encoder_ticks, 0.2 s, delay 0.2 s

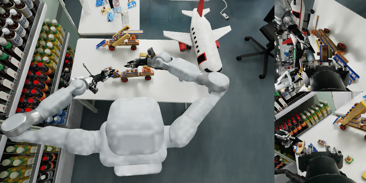R joints 26 43 -73 92 101 -25 -20, 541 24 178, 21 83 -51, 76 -47 -45, 48. L joints -39 -13 91 -119 12 -6 11, 488 123 181, 55 -66 -52, -35 39 -85, 31. Camera -27 -25 1216, 32 -1 -95, -6 -100 -1
2345,2537,1217,3100,3193,1760,1819,48,1608,1899,3084,695,2184,1983,2173,31

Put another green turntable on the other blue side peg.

2366,2579,1167,2985,3044,1794,1671,48,1609,1900,3086,696,2188,1981,2170,0
